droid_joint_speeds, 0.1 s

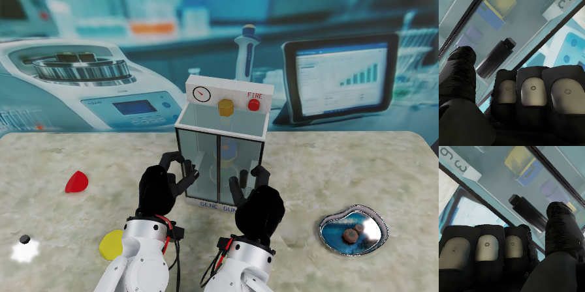R joints -89 -76 39 -98 -15 32 -71, 455 -75 220, 91 43 0, -42 91 -1, 34, tips -39 -104 212, -39 -158 211, -15 -109 143, -2 -110 132, 8 -111 124. L joints 104 -90 -76 -101 49 0 19, 486 59 219, 64 -77 1, 77 64 0, 35, tips -29 106 210, -31 161 209, -10 112 139, 3 112 130, 13 114 120. Camera 74 -14 715, 70 0 -72, -1 -100 0

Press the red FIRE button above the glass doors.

[-0.29, 0.28, 0.02, -0.39, 0.00, 0.02, -0.08, 0.60, 0.000, 0.000, 0.000, 0.000, 0.000, 0.000, 0.000, 0.000, 0.000, 0.000, 0.000, 0.000, 0.000, 0.000, 0.000, 0.40, 0.21, -0.18, -0.35, -0.15, -0.12, -0.02, 0.57, 0.000, 0.000, 0.000, 0.000, 0.000, 0.000, 0.000, 0.000, 0.000, 0.000, 0.000, 0.000, 0.000, 0.000, 0.000]
